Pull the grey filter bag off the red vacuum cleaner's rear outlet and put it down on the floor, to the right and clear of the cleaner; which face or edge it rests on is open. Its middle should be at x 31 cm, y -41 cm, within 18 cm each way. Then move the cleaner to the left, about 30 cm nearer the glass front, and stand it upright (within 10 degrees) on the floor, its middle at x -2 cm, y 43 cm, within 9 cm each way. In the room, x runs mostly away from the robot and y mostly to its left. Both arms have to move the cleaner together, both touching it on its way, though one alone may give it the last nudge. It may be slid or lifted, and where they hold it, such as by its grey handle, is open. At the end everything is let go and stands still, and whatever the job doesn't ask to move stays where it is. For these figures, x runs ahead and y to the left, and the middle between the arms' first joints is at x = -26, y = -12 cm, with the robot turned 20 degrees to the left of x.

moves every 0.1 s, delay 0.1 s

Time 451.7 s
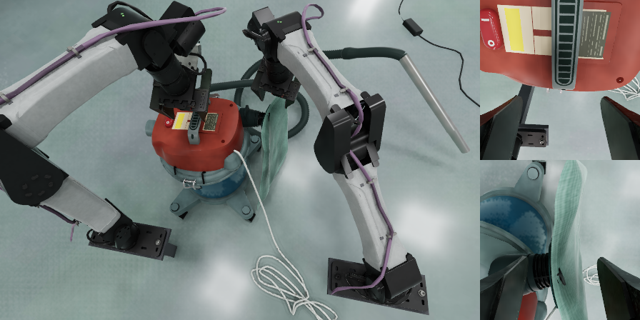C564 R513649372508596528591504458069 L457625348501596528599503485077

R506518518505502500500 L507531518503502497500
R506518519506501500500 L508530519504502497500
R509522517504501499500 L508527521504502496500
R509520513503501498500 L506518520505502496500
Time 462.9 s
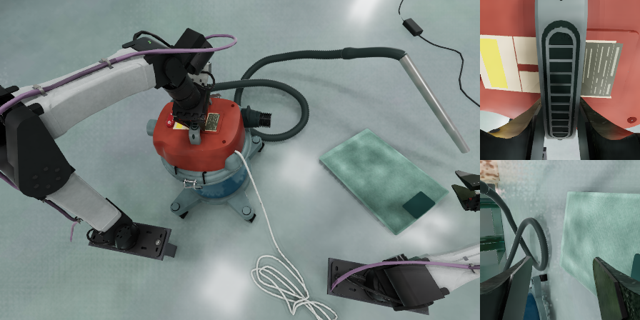C564 R651695332494535593532589468064 L460639351505596527598500482028

R443458549497473479500 L499495509504499500490
R438461544498473480500 L499495509504499500490
R434463541498473480500 L499495509504499500490
R431464537499472481500 L499495509504499500490
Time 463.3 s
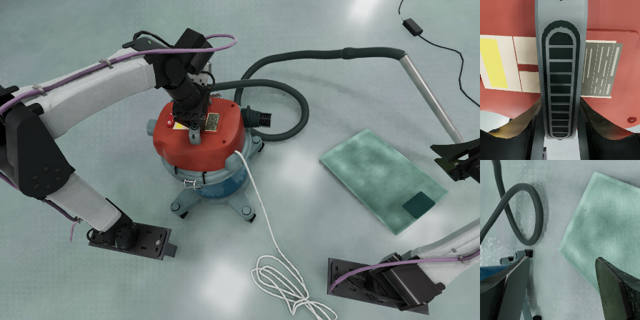C564 R633684349475540588557580480066 L460639351505596527598500482028

R430463534500472481500 L499495509504499500490
R429464529502472481506 L499495509504499500490
R429464526503472481506 L499495509504499500490
R429463523504472481505 L499495509504499500490
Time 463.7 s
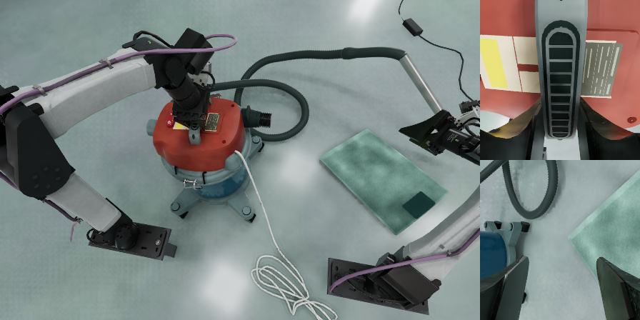C564 R611675361456545578573568502071 L460639351505596527598500482028

R429463522505472481500 L499495509504499500490
R429461520507471481500 L499495509504499500490
R430459519509471481500 L499495509504499500490
R429459514510471482500 L499495509504499500490
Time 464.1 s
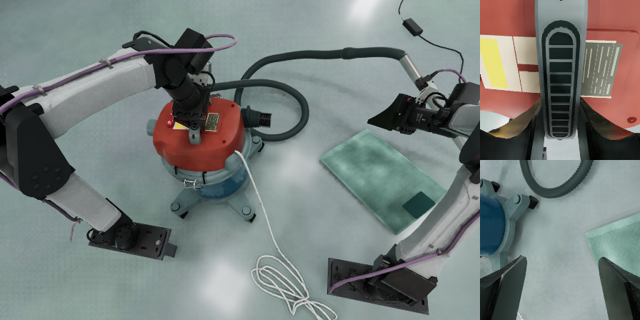C564 R587668368441550563578556528072 L460639351505596527598500482028

R428460511510471483500 L499495509504499500490
R427462506511471484506 L499495509504499500490
R427462502512471484506 L499495509504499500490
R427463497512471485505 L499495509504499500490
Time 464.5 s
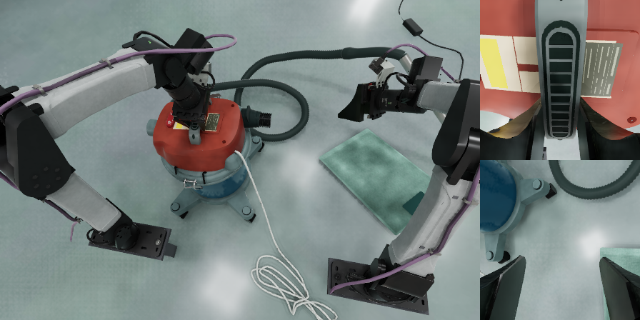C564 R563661372431555547571541556077 L460639351505596527598500482028

R428462495513471486500 L499495509504499500490
R428462491514470487500 L499495509504499500490
R429462487514470488500 L499495509504499500490
R429462481515470488500 L499495509504499500490
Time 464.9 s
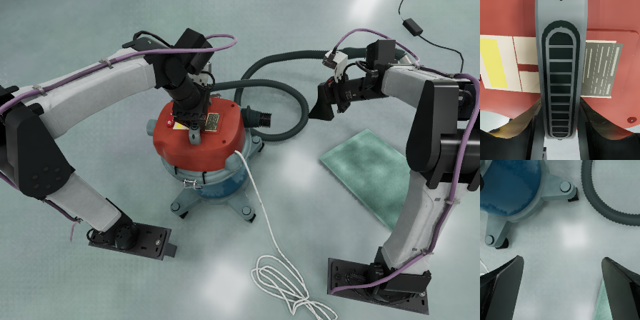C564 R539655371425559530553526580078 L460639351505596527598500482028

R430462477515470489500 L499495509504499500490
R437464476514472491506 L499495509504499500490
R445466477514475492506 L499495509504499500490
R462470482511481494500 L499495509504499500490
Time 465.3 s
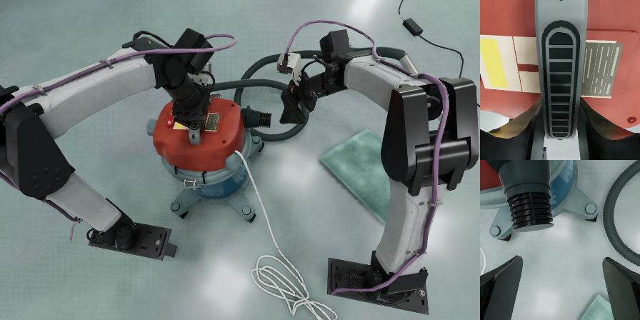C564 R516649366424563514528513595084 L460639351505596527598500482028

R474474484509486495500 L499495509504499500490
R487477491507492497500 L499495509504499500490
R495481494506496498500 L499495509504499500490
R497482495505497499500 L499495509504499500490
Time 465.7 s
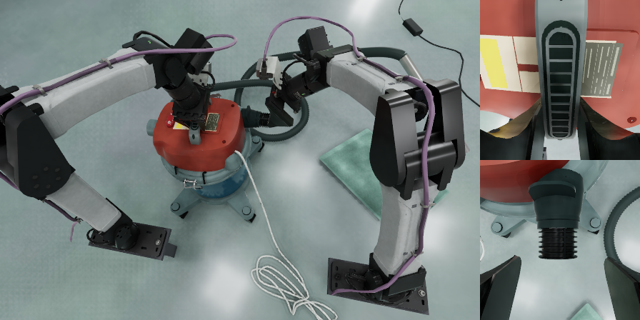C564 R510648363425565509518508598084 L460639351505596527598500482028

R497481496504498500500 L499495509504499500490
R497481495504498500500 L499495509504499500490
R496480496504498500500 L499495509504499500490
R496480496504498500500 L499495509504499500490
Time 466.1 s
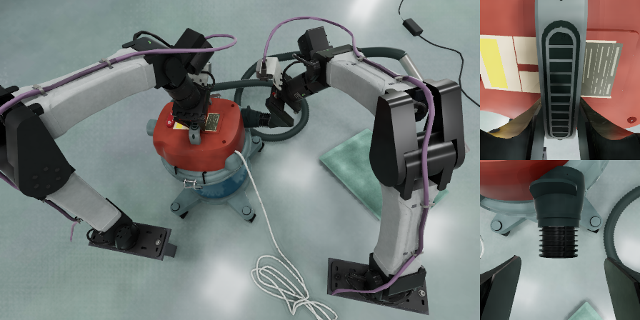C564 R511648363425566508517507598084 L460639351505596527598500482028

R496480496504498500500 L499495509504499500490
R496480497504498500500 L499495509504499500490
R496480497505498500500 L499495509504499500490
R496480497505498501500 L499495509504499500490
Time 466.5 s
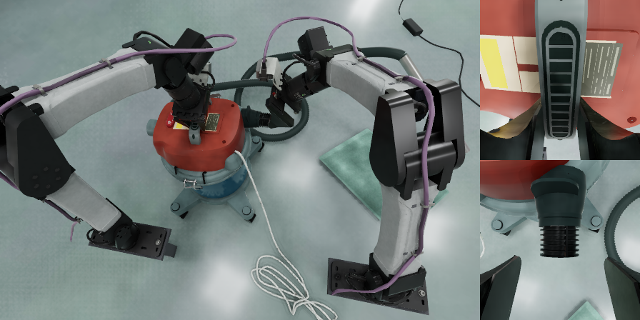C564 R511648363425566508517508598084 L460639351505596527598500482028

R496481497504499501500 L499495509504499500490
R496481496504499500500 L499495509504499500490
R496481496504499500500 L499495509504499500490
R496481496504499500500 L499495509504499500490
R496481496504498501500 L499495509504499500490
R496481496504498501500 L499495509504499500490
R495481496504498501500 L499495509504499500490
R495481496504498501500 L499495509504499500490
R495481496504499501500 L499495509504499500490
R495481496504498501500 L499495509504499500490
R496481496504498501500 L499495509504499500490
R496481495503498501500 L499495509504499500490
R495481496504498501500 L499495509504499500490
R495480496504499501500 L499495509504499500490
R493483497504499501500 L499495509504499500490
R492485497504499501500 L499495509504499500490
R487492496503499501500 L499495509504499500490
R483498497503498501500 L499495509504499500490
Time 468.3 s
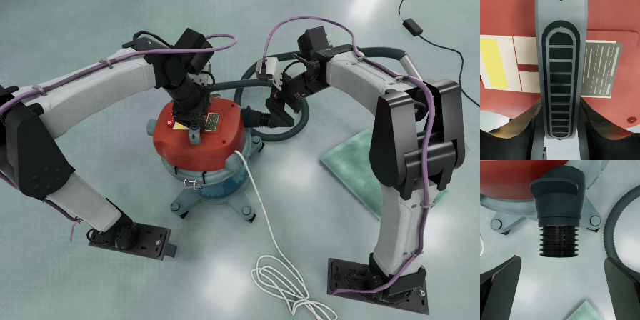C564 R510648363426566508517507598084 L460639351505596527598500482028

R478506499503499501500 L499495509504499500490
R475515500 L499495509504499500490
R475523500 L499495509504499500490
R478527499 L499495509504499500490
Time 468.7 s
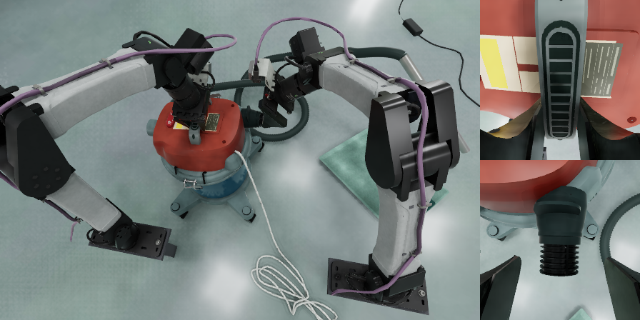C564 R504649363425565509515504599084 L460639351505596527598500482028

R482526499 L499495509504499500490
R485520500 L499495509504499500490
R487516500 L499495509504499500490
R488514499 L499495509504499500490
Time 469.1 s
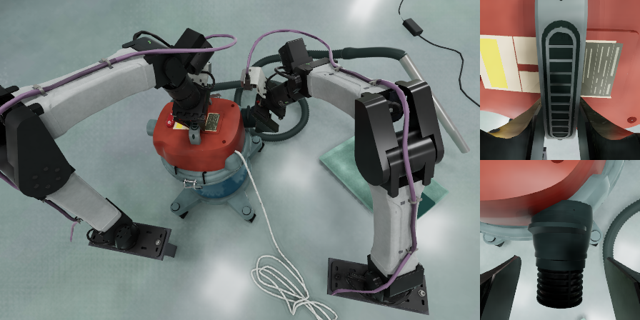C564 R500655364425565509515504599084 L460639351505596527598500482028

R489514497 L499495509504499500490
R490513496 L499495509504499500490
R490513496 L499495509504499500490
R490514496 L499495509504499500490
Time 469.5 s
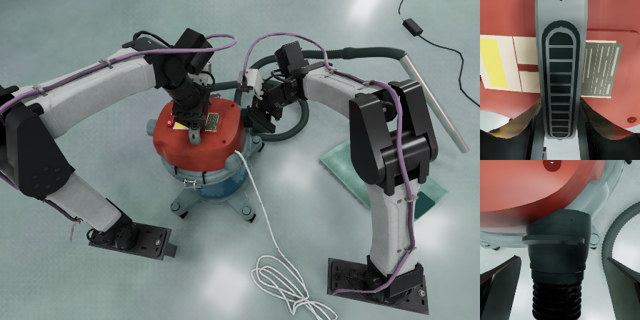C564 R498657365425565510516503599084 L460639351505596527598500482028

R491512495 L499495509504499500490
R494509495499500499460 L499495509504499500490
R496506495499500500460 L499495509504499500490
R496506495499500500460 L499495509504499500490
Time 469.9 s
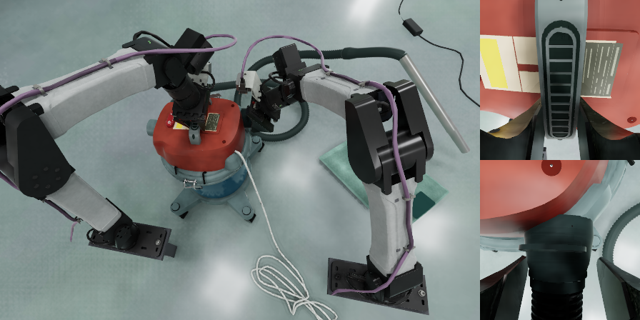C564 R497658364425565509516505599050 L460639351505596527598500482028

R497505497501500500460 L499495508504499500490
R497505497501500499460 L499495508504499500490
R497505497501500499460 L499495508504499500490
R497505497 L499495508504499500490
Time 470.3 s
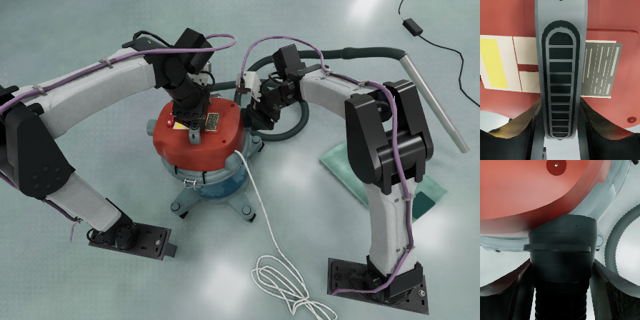C564 R497658364425565509516505599050 L460639351505596527598500482028

R497505497 L499495508504499500490
R497505497 L499495508504499500490
R497505497 L499495508504499500490
R495505498501501500490 L497495509504499500490
R493505499 L495495510504500500490
R490505500501502501490 L492495512504501500490
R485505502501502501490 L489495514504501500490
R479505505502503502490 L485495517504502500490
R476505506502504503490 L481495518505503501490
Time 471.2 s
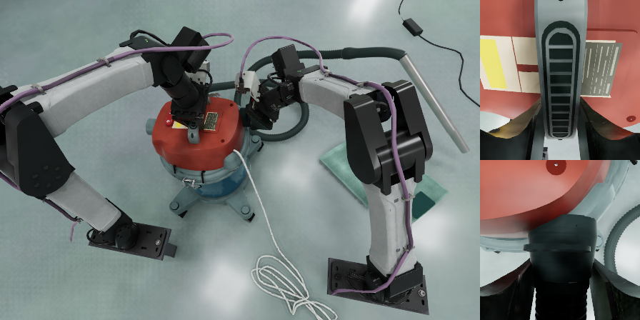C564 R496658365425565511517504598050 L458639352507596526598498481028

R469504509502504504490 L477495521505504502490
R467504509502505505490 L475495522506505502490
R461504512502505506490 L471495525506506502490
R457504513503506507490 L468495526506507503490
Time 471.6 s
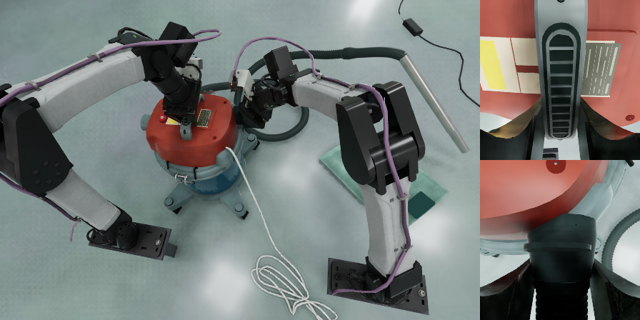C564 R490658368423562515522503598050 L452639356509597525598497478028

R453503515503507507490 L465495529506508503490
R450503516503508508490 L464495531506509502490
R448503517502508508490 L463496533506511502490
R448503518503509509490 L463496535506512502490
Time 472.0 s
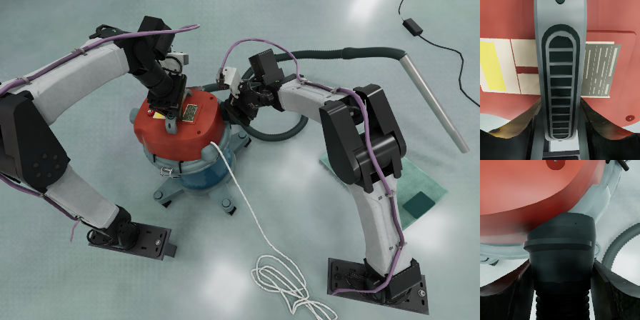C564 R478659372421557522527501596050 L440640362510596525597497475028

R458503514502508508490 L474495529506511502490
R459502513502508508490 L475495529506512502490
R457502515502509508490 L474495531506513502490
R462501513502508507490 L480495528505512501490
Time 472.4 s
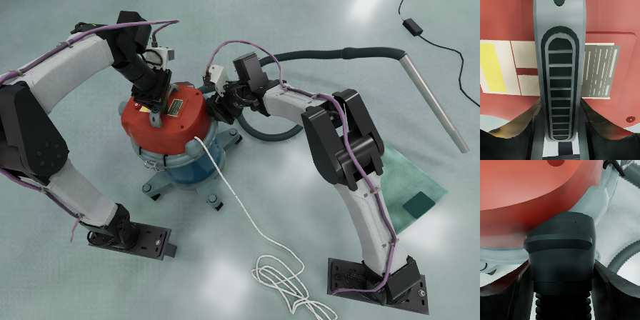C564 R466659377418550528533501594050 L429640369511596524595497469028

R460501512502509508490 L476496530505512501490
R458501512502510508490 L474496531505513501490
R462501511502508507490 L478496529505512501490
R460500511502509508490 L476495530506513501490
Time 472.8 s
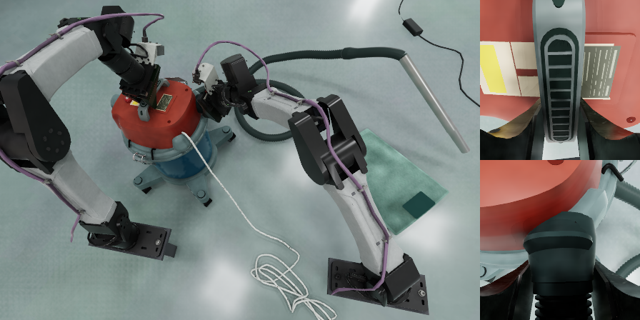C564 R458660381418546533538500593050 L420640375512596524593497464028

R460500511502509508490 L476496530505513501490
R459500512502510509490 L474496532505514500490
R458500512502510509490 L474496532506514500490
R471500506501508508490 L485496524506512500490
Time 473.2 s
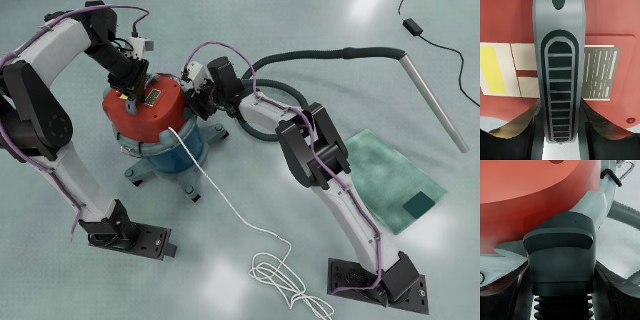C564 R448660385417541539543500590050 L411640381514596523591497458027

R473500506501508507490 L488496523506512500490
R475500505500508507490 L490496523505512500490
R474500506500508506490 L490496523505512500490
R477500504500507506490 L492496520505511500490
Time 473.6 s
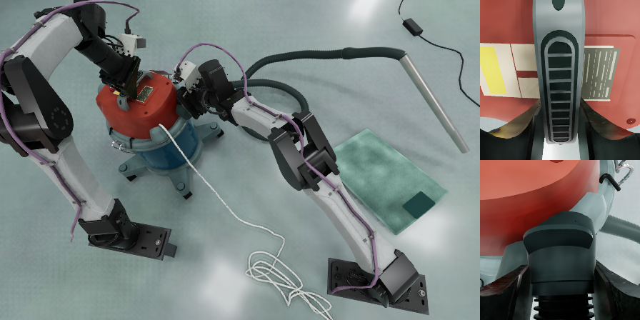C564 R442660387418536543546500589050 L405640384515596523589497455027

R479501504499506505490 L495496518505510500490
R481501503499506505490 L497496517504510500490
R485501501499506504490 L500496515504510499490
R488501499499506504490 L502496514504510499490
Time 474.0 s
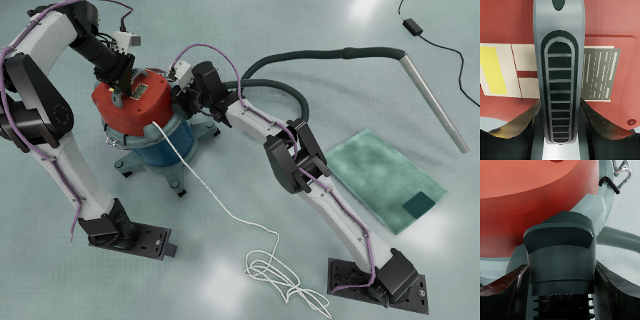C564 R438660389418534546549500587050 L401640387515596523588498453028

R488501499499505504490 L502496514504509499490
R485501501499505504490 L501497515504509499490
R483501503499505505490 L501496516504509499490
R483501503499505504490 L501497515504509499490
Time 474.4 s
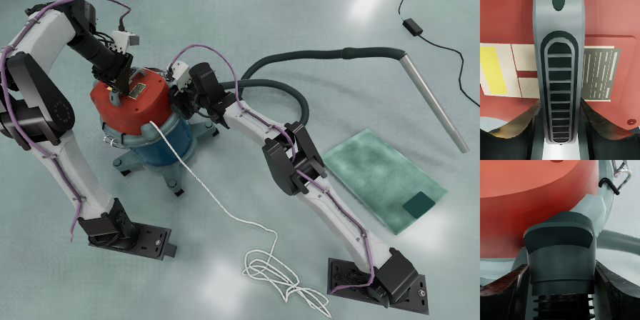C564 R436660389418532547550500587050 L399640388515596523587498451027

R487501501498505504490 L504496512504509498490
R491501498498505503490 L508497510504509498490
R494502497497504502490 L510496509503508498490
R494502497497504502490 L510497509503508498490
